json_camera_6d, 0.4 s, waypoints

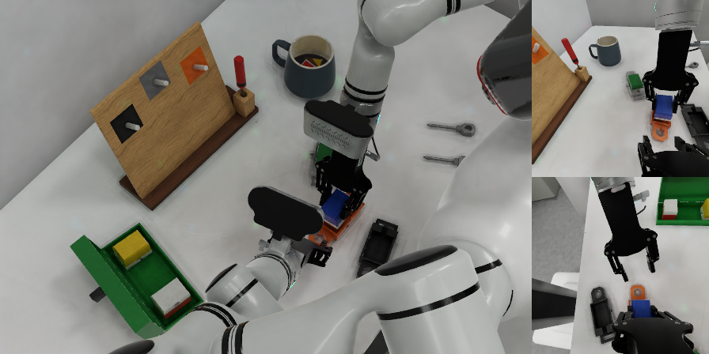R 109 41 1150, -13 77 62, -76 -48 44, 33. L 59 95 1118, 22 -9 97, 91 38 -17, 48. Camera 1079, 0 -50 -87
{"right": {"position": [0.109, 0.041, 1.150], "rotation": [-0.640, 0.416, -0.647, -0.758, -0.483, 0.439], "gripper": 0.033}, "left": {"position": [0.059, 0.095, 1.118], "rotation": [0.355, -0.920, -0.165, 0.908, 0.381, -0.174], "gripper": 0.048}}

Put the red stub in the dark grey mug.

{"right": {"position": [0.109, 0.041, 1.150], "rotation": [-0.637, 0.418, -0.648, -0.760, -0.482, 0.437], "gripper": 0.021}, "left": {"position": [0.072, 0.092, 1.139], "rotation": [0.520, -0.835, -0.183, 0.775, 0.551, -0.309], "gripper": 0.047}}
